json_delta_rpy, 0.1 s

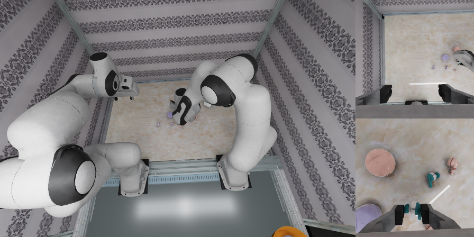R 356 -17 41, 0 1 -100, -66 -75 -1, 25. L 333 309 328, 2 1 -100, -2 -100 -1, 78. Camera -191 -2 981, 49 1 -87, -5 -100 -5

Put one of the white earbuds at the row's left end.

{"right": {"position": {"x": 1.1, "y": 3.3, "z": -3.1}, "grip": 0.28}}
